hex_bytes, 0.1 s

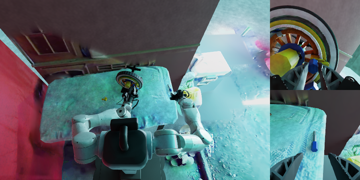R 353 1268 704, -21 57 80, 97 0 26, 51. L -11 1132 685, 28 0 96, 85 -47 -25, 16. Camera 1320, 0 86 50, 100 0 0

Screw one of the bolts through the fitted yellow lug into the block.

8008008008008008006267FE8027FC7FF7FF808FB7
